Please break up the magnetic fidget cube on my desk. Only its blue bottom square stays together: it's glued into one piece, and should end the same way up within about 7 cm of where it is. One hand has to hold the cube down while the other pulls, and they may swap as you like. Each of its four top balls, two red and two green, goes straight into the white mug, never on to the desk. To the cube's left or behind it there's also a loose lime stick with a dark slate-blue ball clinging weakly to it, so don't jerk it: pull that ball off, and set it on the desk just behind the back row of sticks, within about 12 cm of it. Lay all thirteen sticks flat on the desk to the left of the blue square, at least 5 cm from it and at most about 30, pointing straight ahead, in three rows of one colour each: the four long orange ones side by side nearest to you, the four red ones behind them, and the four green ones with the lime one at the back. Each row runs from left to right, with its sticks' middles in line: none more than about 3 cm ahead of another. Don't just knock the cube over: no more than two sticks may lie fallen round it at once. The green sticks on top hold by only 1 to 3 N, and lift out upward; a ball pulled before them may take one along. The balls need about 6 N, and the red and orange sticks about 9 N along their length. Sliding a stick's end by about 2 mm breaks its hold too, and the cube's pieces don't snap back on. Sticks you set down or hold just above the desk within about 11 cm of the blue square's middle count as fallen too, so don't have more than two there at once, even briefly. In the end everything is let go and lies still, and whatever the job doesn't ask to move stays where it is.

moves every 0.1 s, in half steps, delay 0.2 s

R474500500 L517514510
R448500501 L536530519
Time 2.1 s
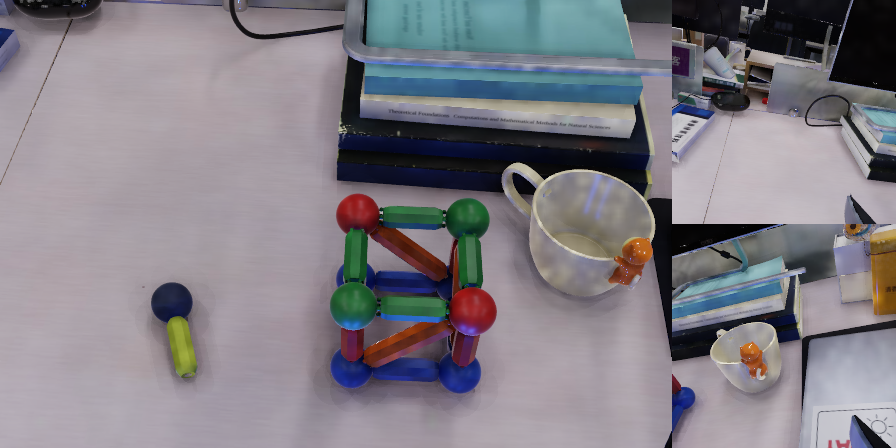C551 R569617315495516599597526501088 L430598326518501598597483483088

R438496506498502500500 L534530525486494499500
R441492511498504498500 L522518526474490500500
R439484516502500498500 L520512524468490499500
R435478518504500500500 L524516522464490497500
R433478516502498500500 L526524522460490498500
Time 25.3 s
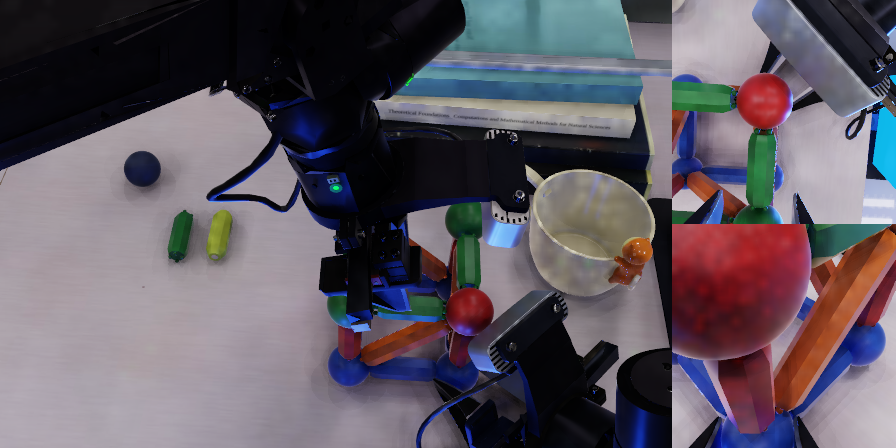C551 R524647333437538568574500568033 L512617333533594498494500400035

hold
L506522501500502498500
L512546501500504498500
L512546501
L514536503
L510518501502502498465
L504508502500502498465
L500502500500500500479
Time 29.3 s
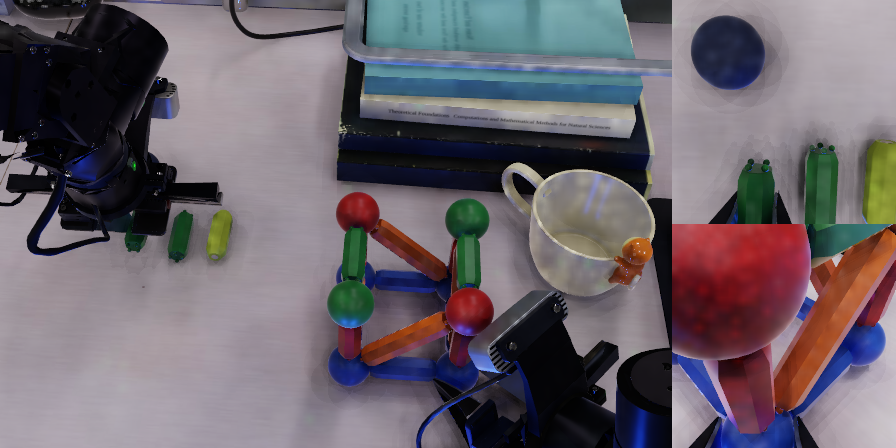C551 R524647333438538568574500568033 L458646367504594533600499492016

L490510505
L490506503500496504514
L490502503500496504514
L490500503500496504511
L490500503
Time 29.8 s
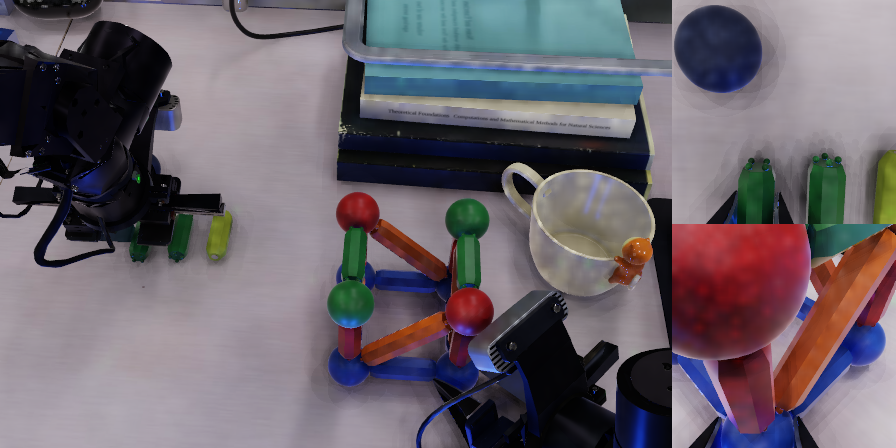C551 R524647333438538568574500568033 L459649368504594533600499493027

L492500503
L494500503
L496500500
L500466498
L506430495
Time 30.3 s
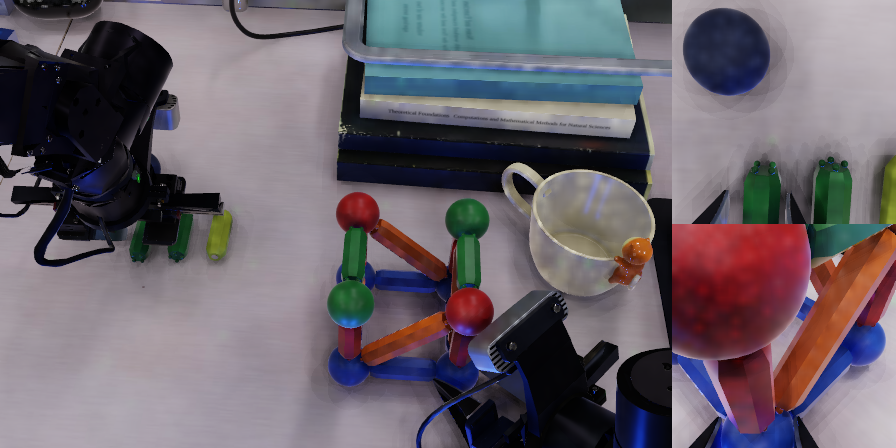C551 R524647333438538568574500568033 L458649368502594533600500494028

L523424486
L540438474
L551458463498502500500
L553462463
L555462465500500498507
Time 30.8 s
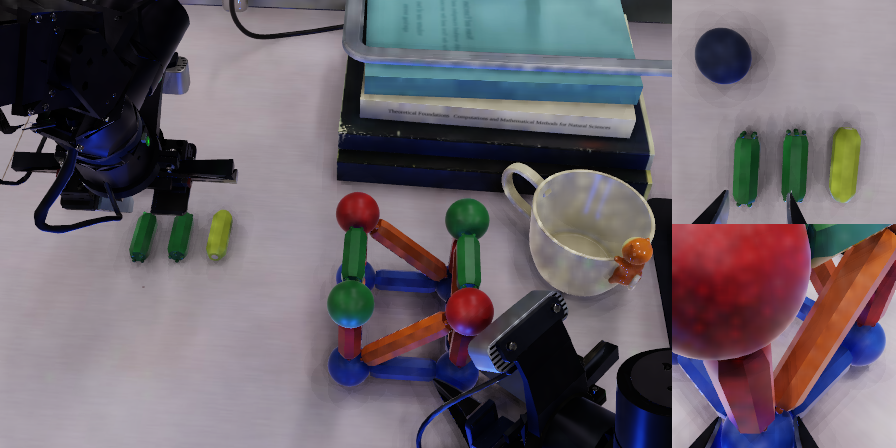C551 R524647333438538568574500568033 L463637366502594533600500494028

L557466465500500498507
L557466465
L557466465
L555468465
L553472463
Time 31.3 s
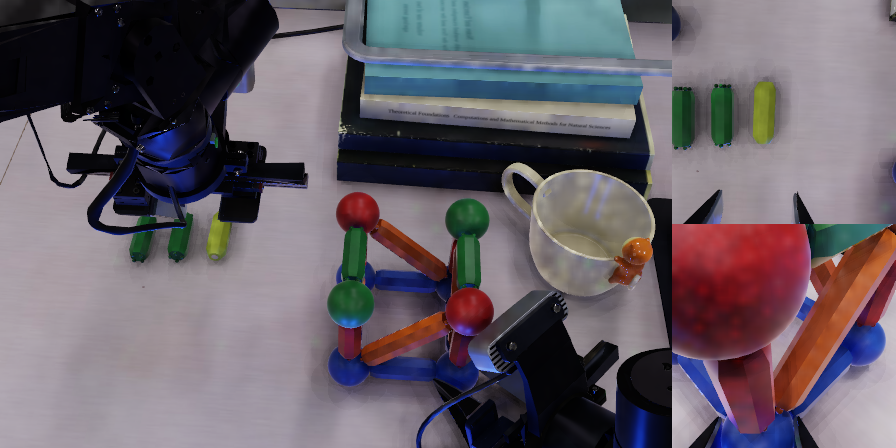C551 R524647333438538568574500568033 L479628357503594533600499492035

L553474463
L555474463500500502500
L553474465
L545478470
L530486477
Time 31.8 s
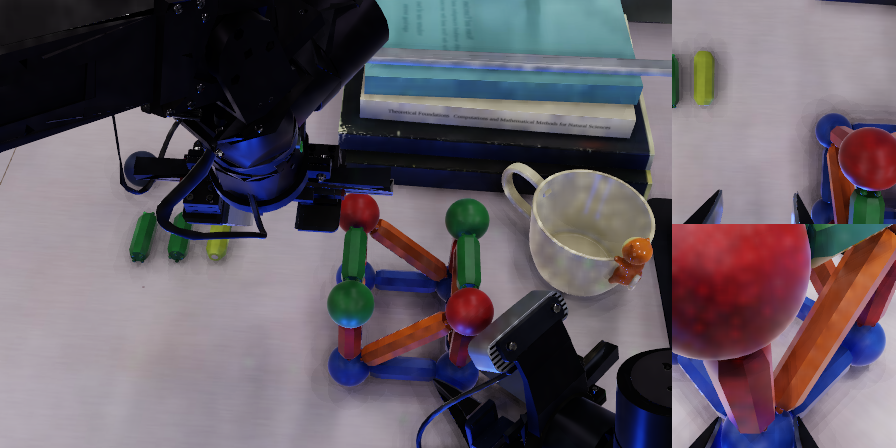C551 R524647333438538568574500568033 L493620348504594534600499491035

L524490482
L523490484
L523490484
L517492486
L513494491
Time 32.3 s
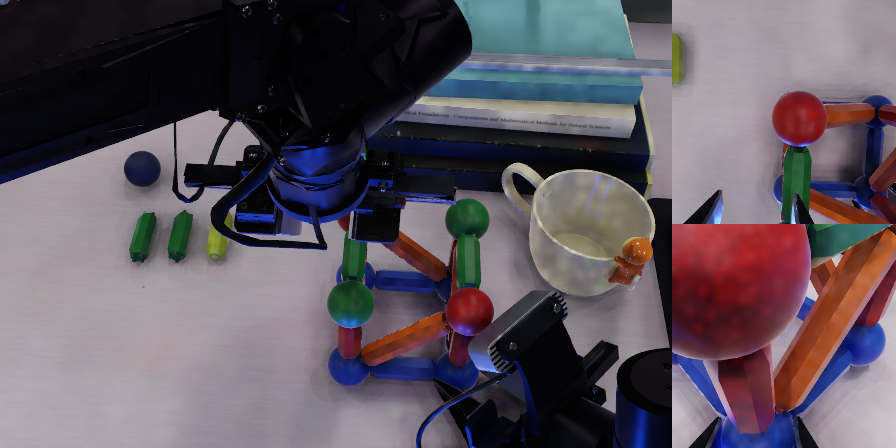C551 R524647333438538568574500568033 L501617344503594534600499492035

L509494493
L510500495
L510506495
L512508497
L510506497
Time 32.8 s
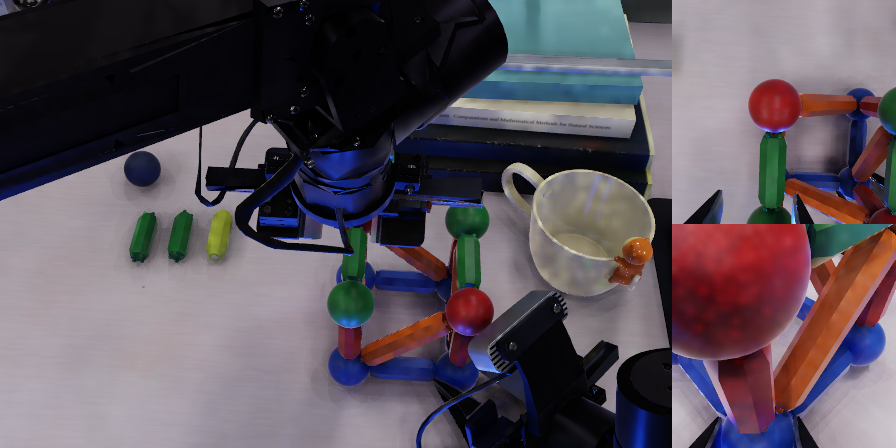C551 R524647333438538568574500568033 L504617342503594533600500492035

L504502500
hold
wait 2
L501522508
L503544514
L501546514
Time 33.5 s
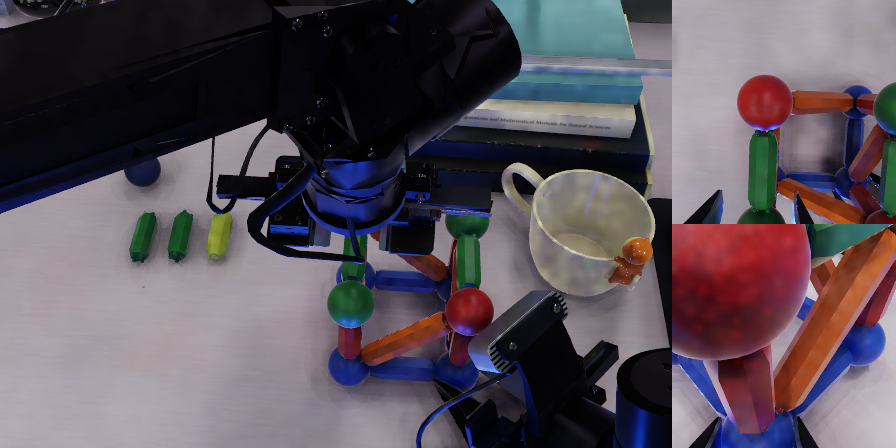C551 R524647333438538568574500568033 L505618342503594534600500492035

L501534512
L503516508500500498465
L503506506500500498465
L500502502500502500479
L500502502500502500485
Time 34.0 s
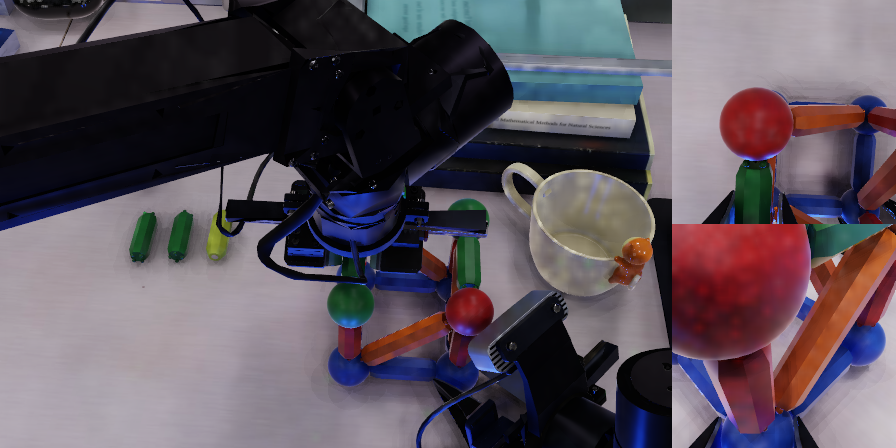C551 R524647333438538568574500568033 L505626344502594534600500493016

L500502502500502500485
L500502502500500500485
L498478502
L498452502
L473456511
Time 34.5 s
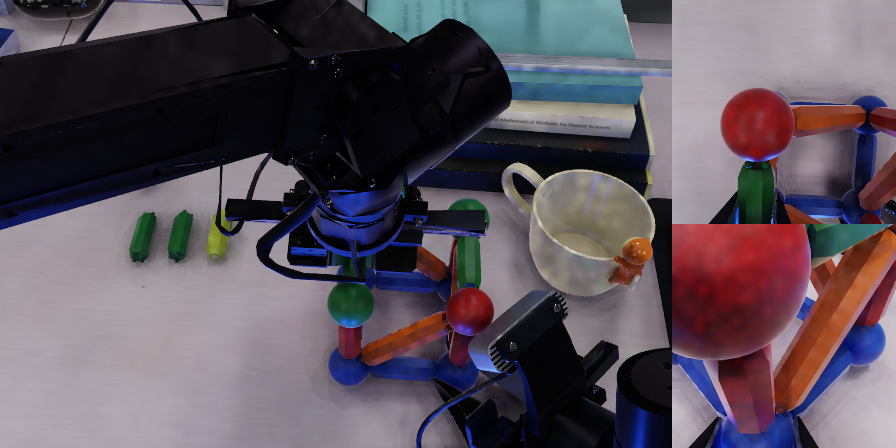C551 R524647333438538568574500567033 L505625344502594533600500493016

L446476519
L428502525
L434510528
L440516526
L444518525
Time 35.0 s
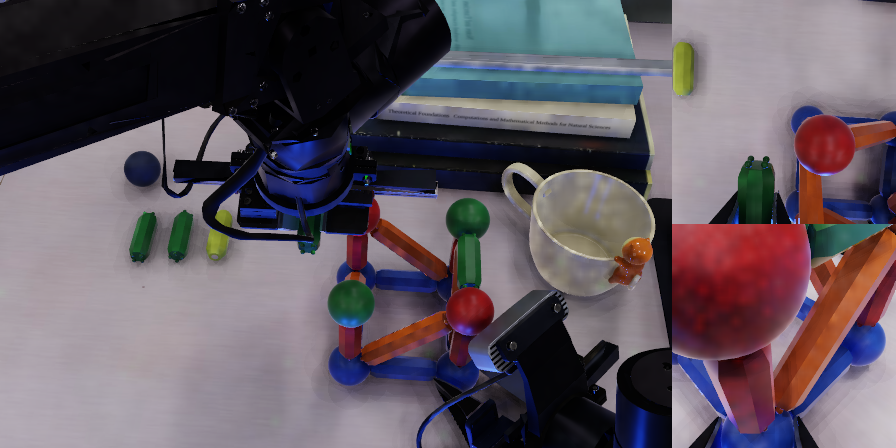C551 R524647333438538568574500567033 L493621350501594533600501495016

L444518527
L442520527
L442518527
L442518527
L442518527
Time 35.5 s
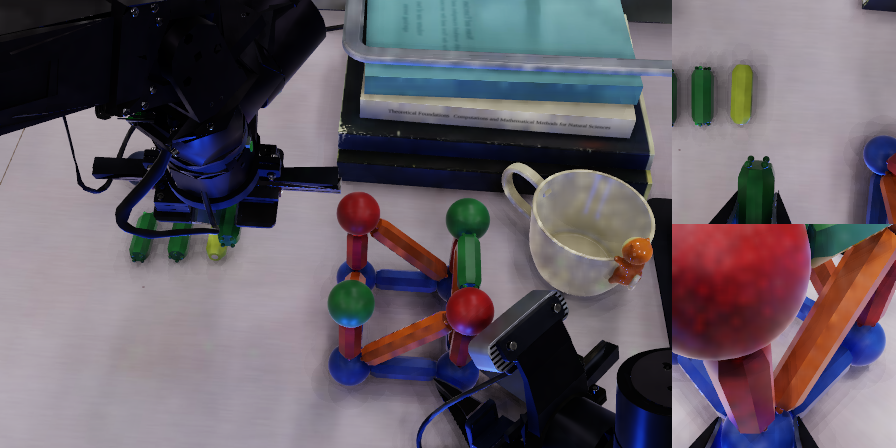C551 R524647333438538568574500567033 L480627355501594533600501494016

L442520527
L442518527
L444518527502502498490
L444520527
L444522527
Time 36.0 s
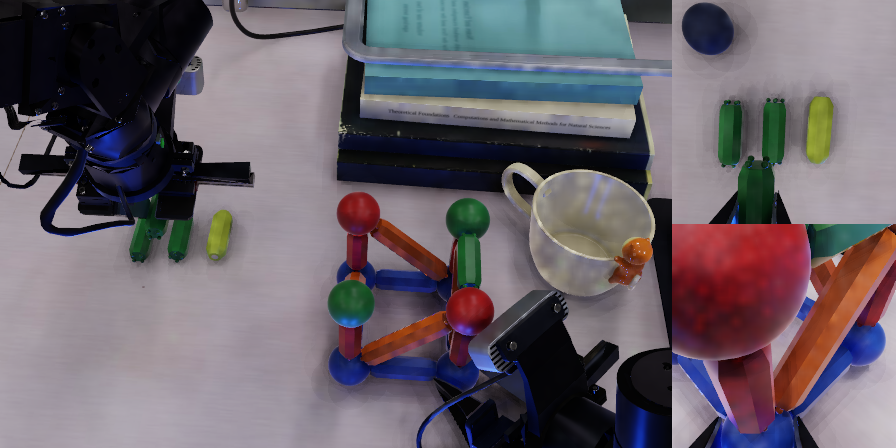C551 R524647333438538568574500567033 L464633362501595533600501494016

L448530527
L452540525
L469548515
L487548509
L501536506
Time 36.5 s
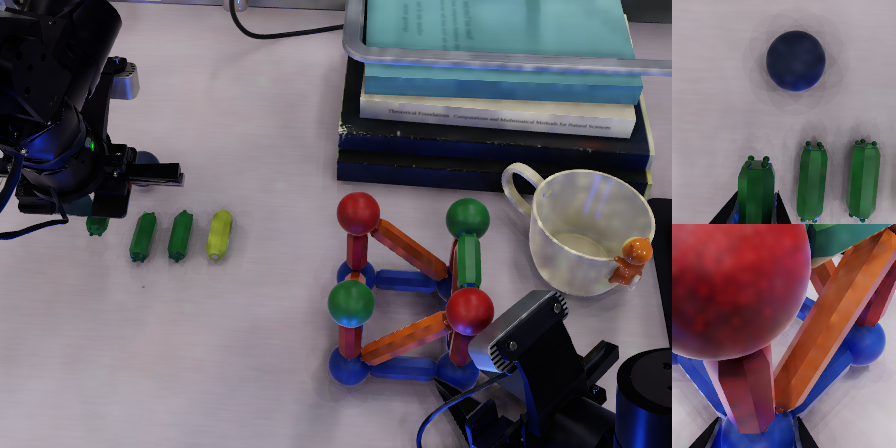C551 R524647333438538568574500567033 L450641368501594533600501495016

L506526503
L506514501
L504510500
L504504500500500498514
L504502498500500498514
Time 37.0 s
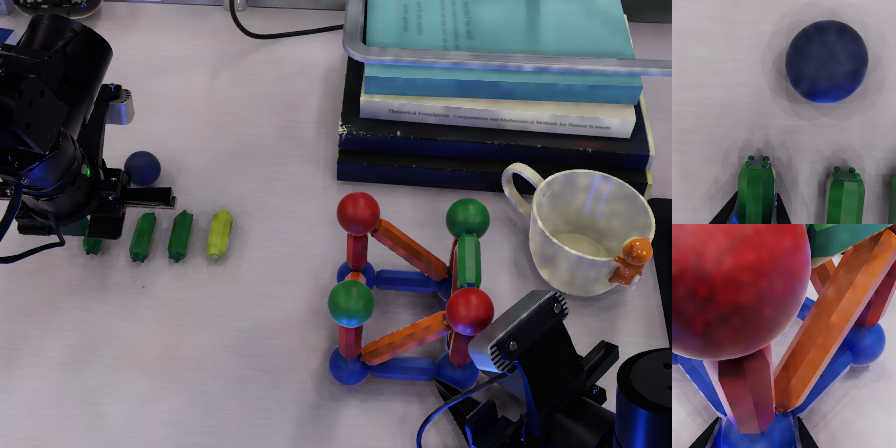C551 R524647333438538568574500567033 L448648369501594534600501494016

L504502498500500498511
L504502498
L504500500
hold
hold
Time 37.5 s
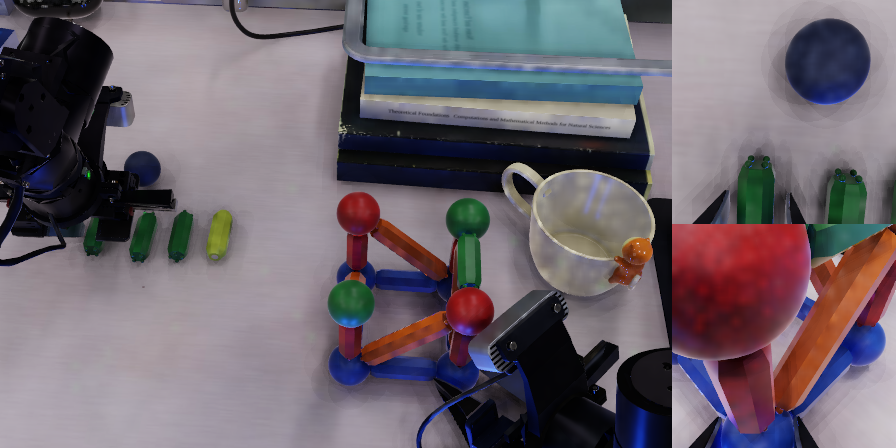C551 R524647333438538568574500567033 L448649369502594534600500494028

L506462497
L510424495
L535400485500500496500
L558402471499500494500
L574414457495500494500
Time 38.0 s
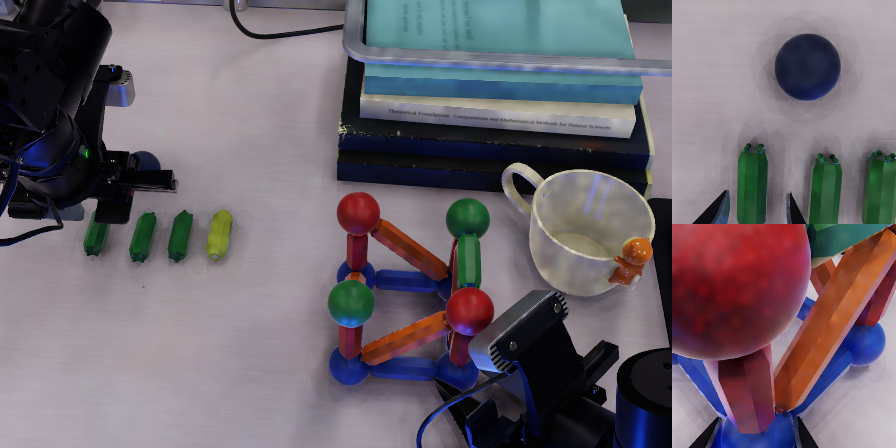C551 R524647333438538568574500567033 L450640369503594534600499494028

L576418457495498494500
L577420459497498494508
L574420457497496494508
L565432462497496494500
L555444467
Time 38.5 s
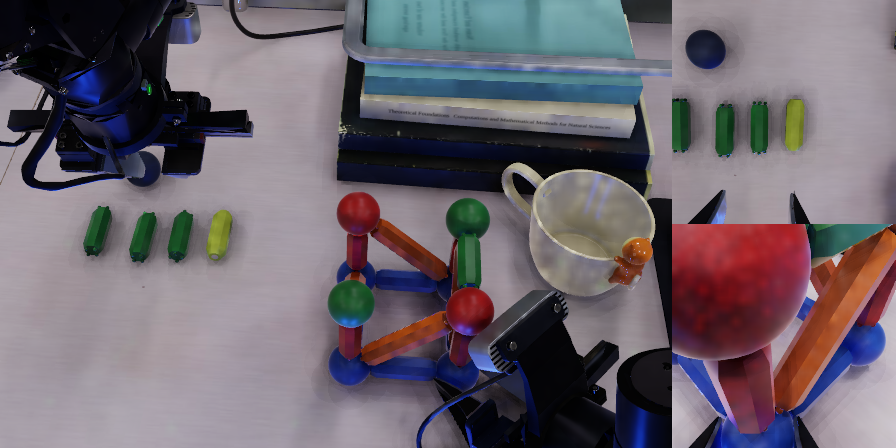C551 R524647333438538568574500567033 L470620361509594533599493492033

L549460469498496498500
L551468469498498498500
L556476471498498498500
L560482472498498498500
L562494470498496498500
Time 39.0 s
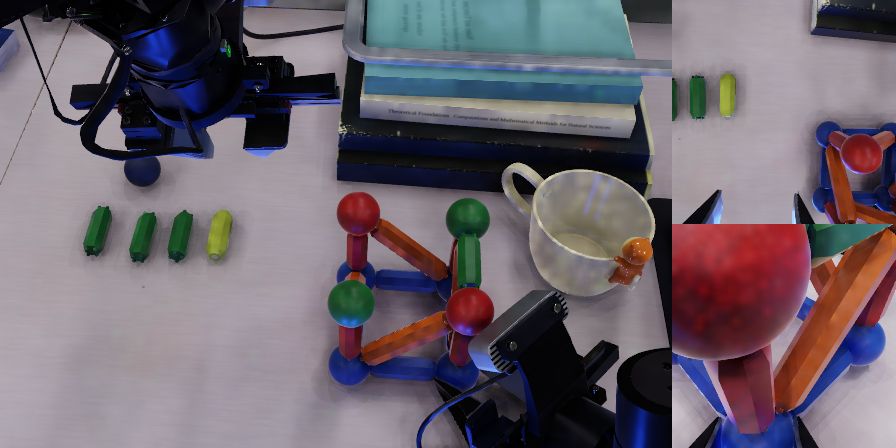C551 R524647333438538568574500567033 L487607353515593533599488492035

L562500470500496498500
L562506470500496498500
L562508472500498496500
L562510474
L564510476502496496500
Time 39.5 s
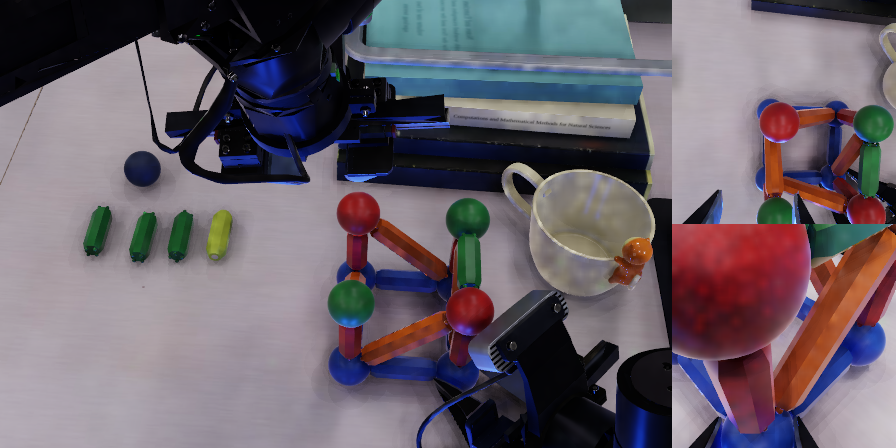C551 R524647333438538568574500567033 L503607346517593532598484491035

L562514476502496496500
L558514479
L539508488502498498500
L530510495502498498500
L526512500
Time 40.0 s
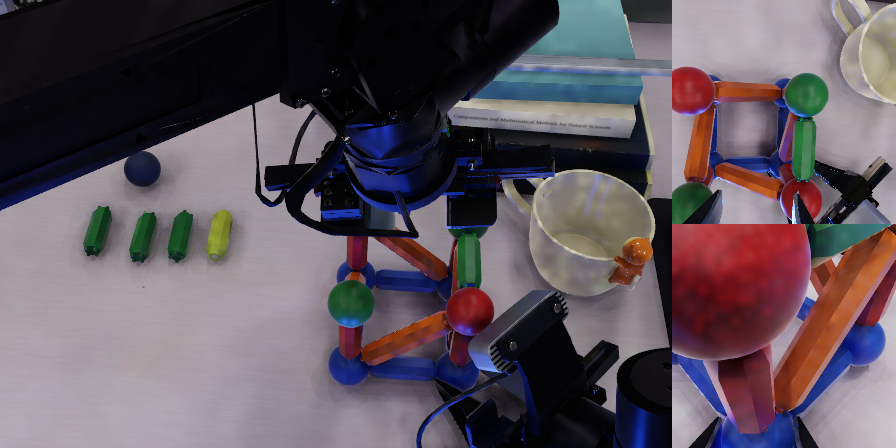C551 R524647333438538568574500567033 L518611339520593531598482491035

L526514500502498498500
L524512498
L516506503
L511506505
L505508508502498498500
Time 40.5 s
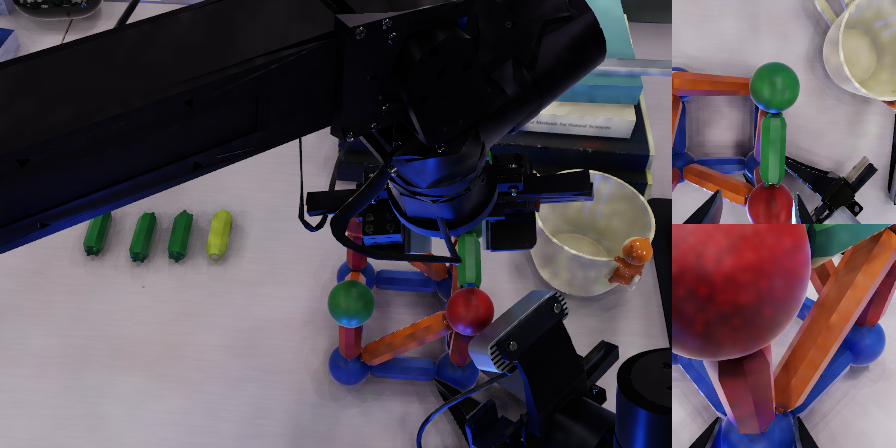C551 R524647333438538568574500567033 L523615339521593531598480492035

L505510508
L503512508
L503512510
L501510508
L500504504
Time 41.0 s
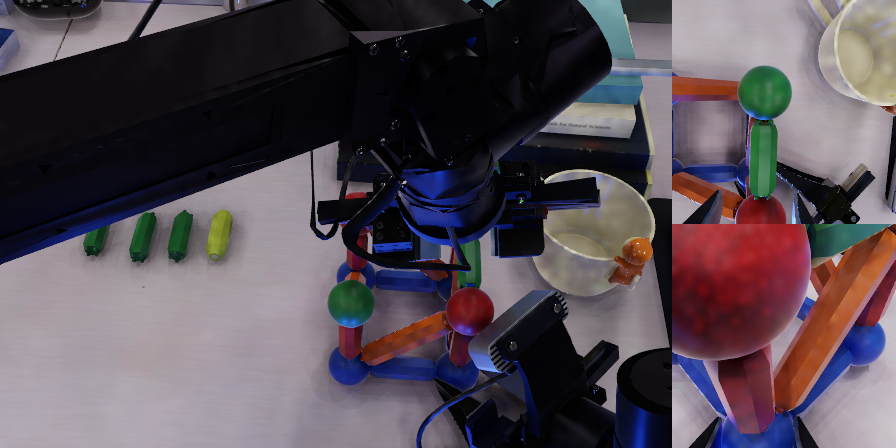C551 R524647333438538568574500567033 L524617340522592531598479492035

hold
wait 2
L505522510
L512544517
L512546517
L509534513
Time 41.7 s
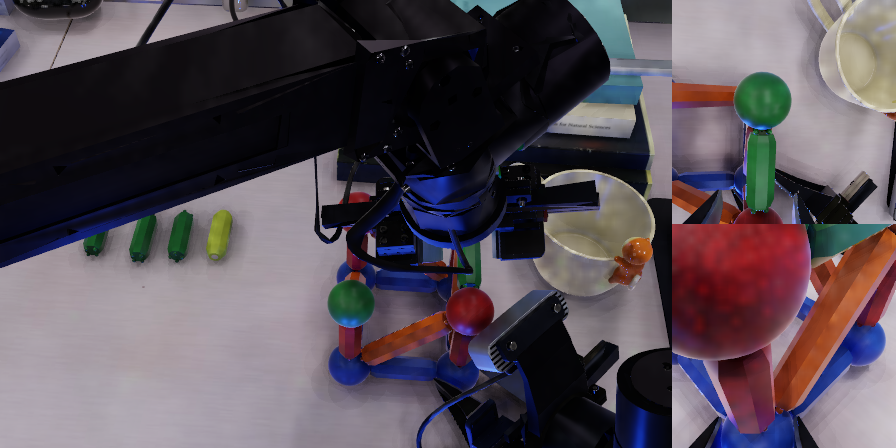C551 R524647333438538568574500567033 L525621341522592531598479493035

L505514510502500498464
L502506504502500498464
L500500500502500500479
L502498500502500500484
L500498500500500500484
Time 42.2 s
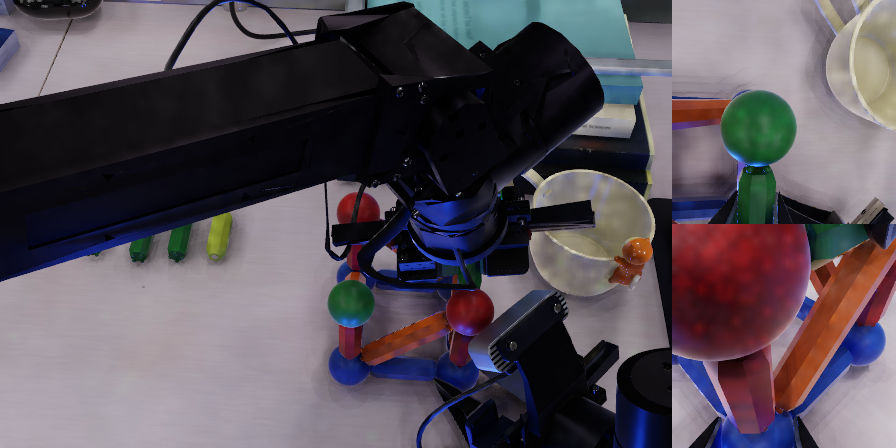C551 R524647333438538568574500567033 L526626343522592532598479494017

L500498500500500500484
L500472500
L500444500
L484430503502500502490
L466436505501500506490
L441458511499500510490
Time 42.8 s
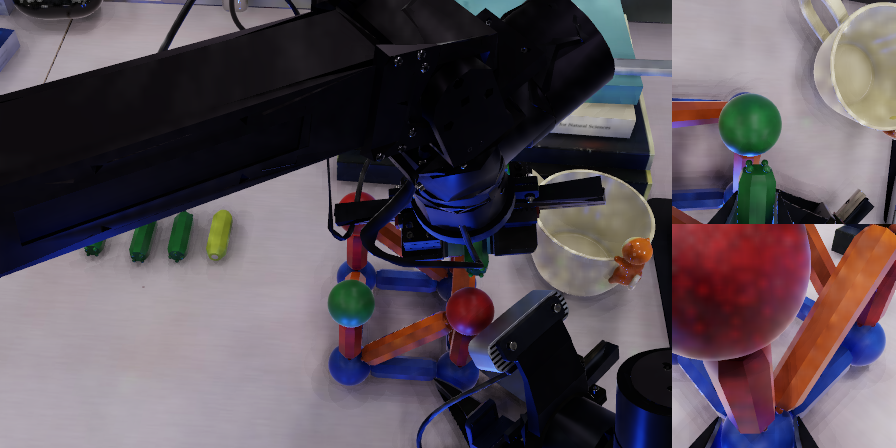C551 R524647333438538568574500567033 L527617344523592533597478493017

L427470519501500508490
L420486523501500508490
L424492521501500506490
L430494523500502504490
L432494520500502504490
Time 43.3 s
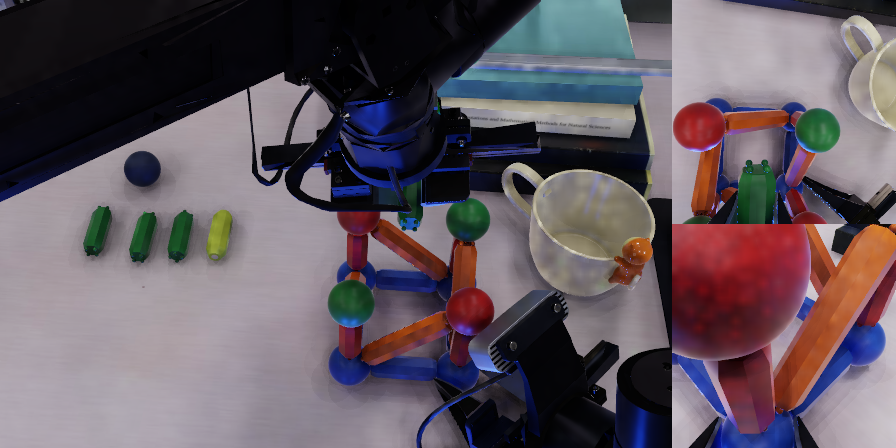C551 R524647333438538568574500567033 L511612348517593532599484495017

L430494523
L430494523502502504490
L432498522
L432502522500502504490
L432508522
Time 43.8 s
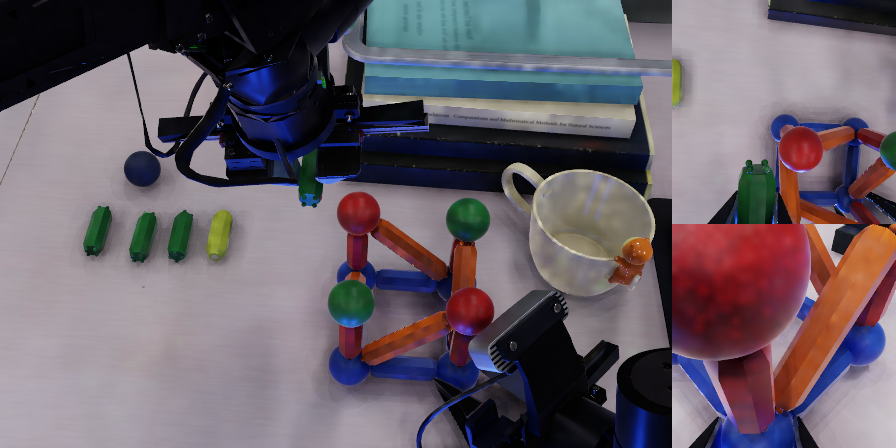C551 R524647333438538568574500567033 L496612352514594532599487494017

L432512520500502504490
L434518520
L438522522502502504490
L440526522
L440530522502502504490
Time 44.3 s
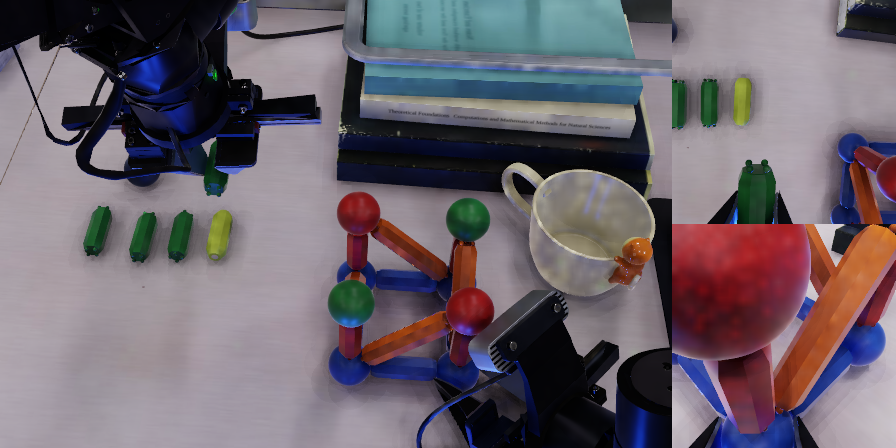C551 R524647333438538568574500567033 L477616358510594532599491495017

L442532519
L444534521502502504490
L444534521
L442534521502504504490
L442532521502502504490
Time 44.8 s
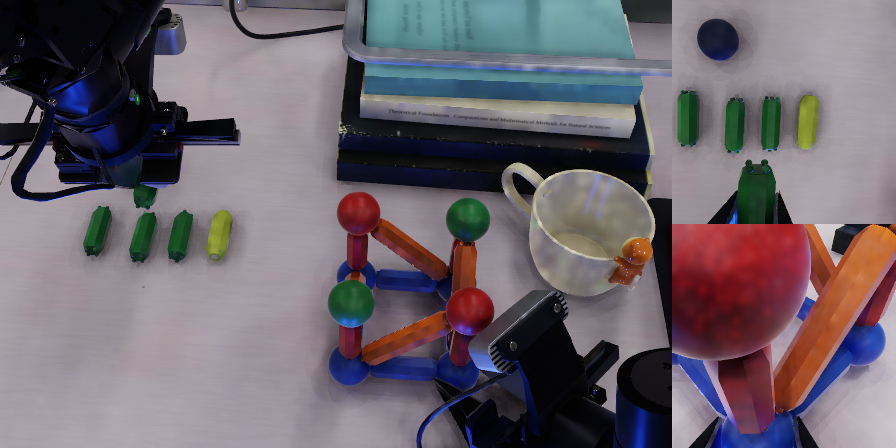C551 R524647333438538568574500567033 L462626362507594532600494495017

L442532521502502504490
L444536521
L444542521502502504490
L450550519
L451552519500504504490
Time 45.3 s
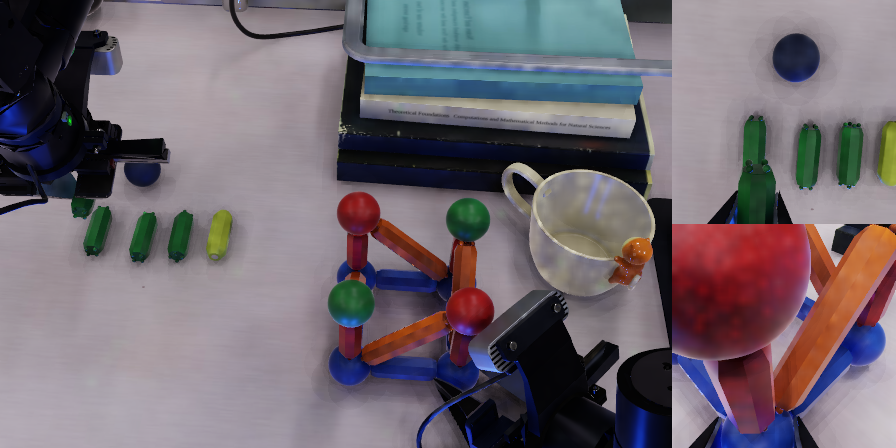C551 R524647333438538568574500567033 L447635367504594534600498495017

L469552515
L485552509
L496540504
L502526502
L502514504
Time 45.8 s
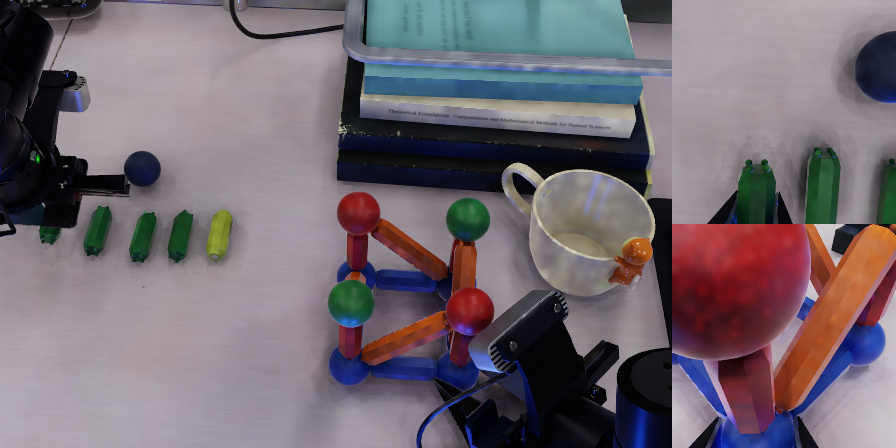C551 R524647333438538568574500567033 L440646369501594533600500495017

L502512502
L502508500500500500514
L502506500500500500513
L500504500498500500510
hold
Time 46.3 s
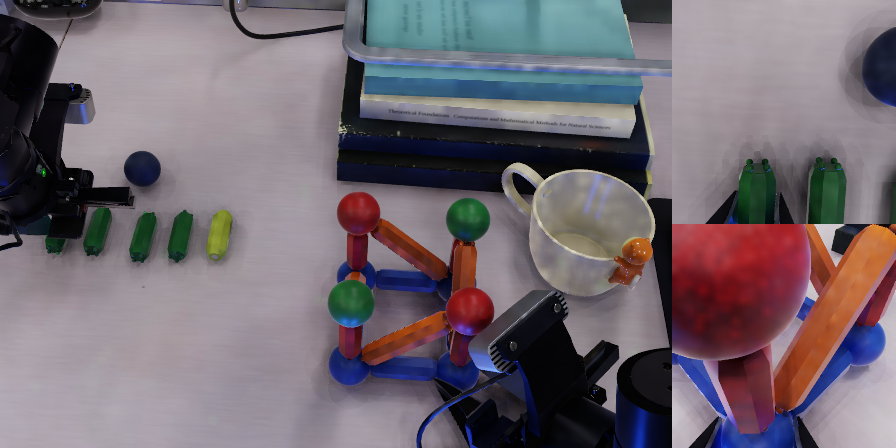C551 R524647333438538568574500567033 L440649370502594534600500494027

hold
hold
R500500500500500500517 L502472496
R500500500500500500517 L504442496
R500500500500500500514 L522440482510508495500
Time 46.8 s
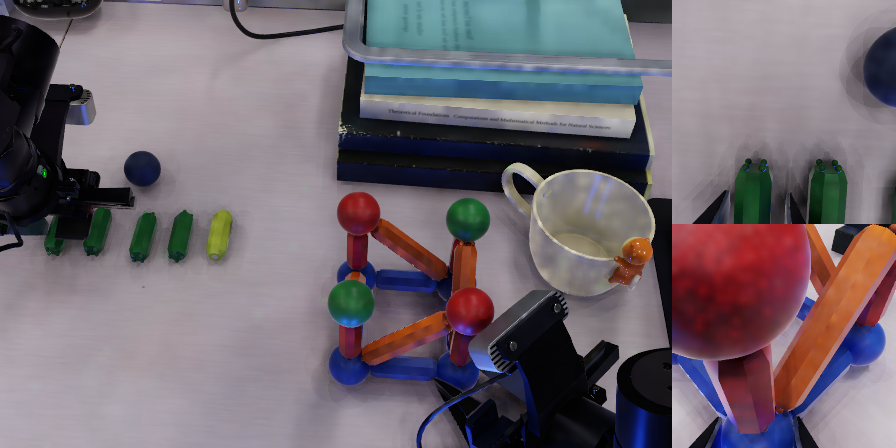C551 R524647333438538568574500567035 L440648369502594533600500494028

L539456468517516490500
R516488482 L554480459521522488500
R531474465 L559488464523522488500
R529454465491496493500 L559492468525522488521
R520442472482492484500 L559494468527522487521
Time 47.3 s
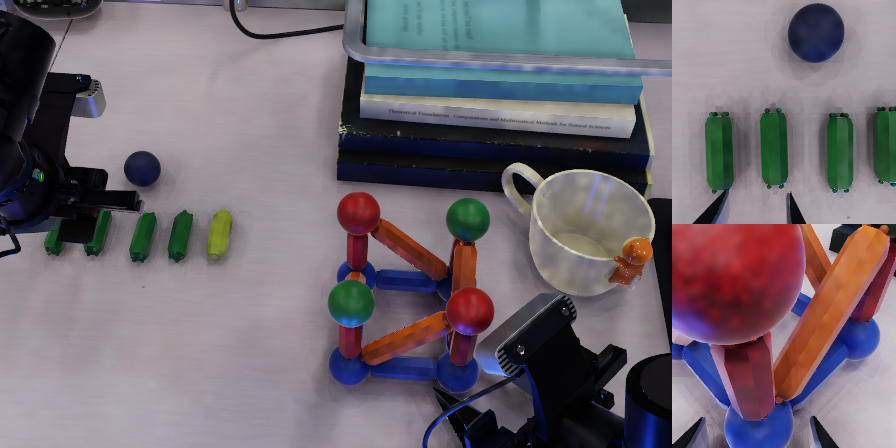C551 R528644330439538569575500566049 L448640361511590542598496483028

R512470477482492484500 L541492482519516490511
R503482484474492480500 L539492486517514490500
R493462495472490476500 L544494478521516490500
R492452501482492480500 L538496478517514492500
R490468503478494478500 L540492480519516490500
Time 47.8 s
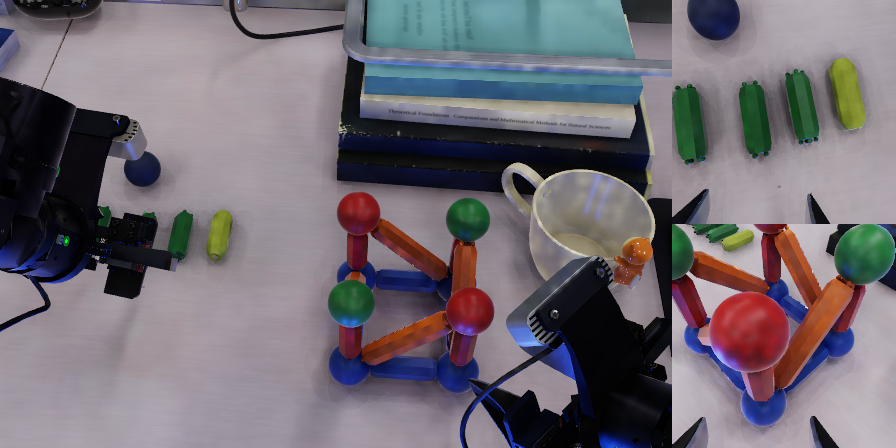C551 R529629329441552561571498570049 L459641354524582552595492469048

R483464514474492474500 L546492476521516490500
R484462518480494480500 L542494478517516490500
R481468516480494478500 L542492480519516490500
R474466522476492474500 L550494473523518488500
R480470518482494482500 L540494478517514490500
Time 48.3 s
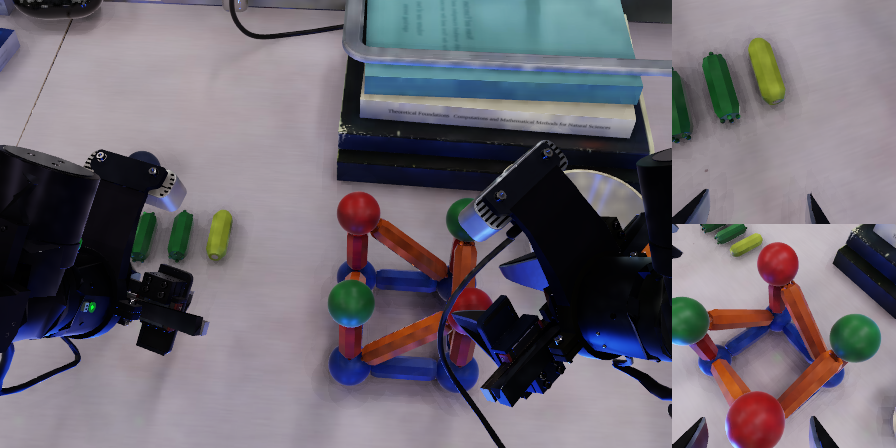C551 R526620333448570549567498574049 L467641347535573558590491457048

R481478516482494482500 L540490480519514490500
R474478524478494476500 L550490471523518488500
R463472536480492476500 L559494460527522487500
R465482535478492474500 L561490464529520485500
R465498535476492474500 L559490466529520485500
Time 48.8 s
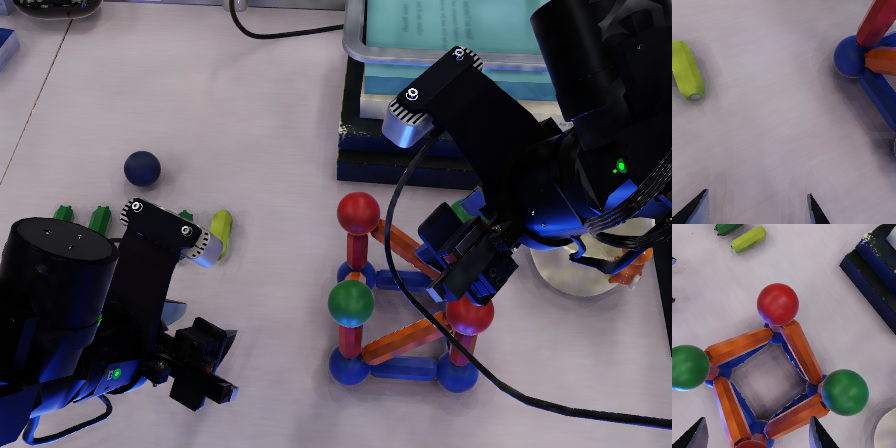C551 R519611341457582538563497577049 L477642339548563561582491444048

R469506531478494476500 L555488469527518485500
R481508514482496482500 L536488481519512490500
R489512507485496485500 L531488487517510490500
R489514509487496487500 L529492487515510493500
R487518507489496487500 L529494483513510493500
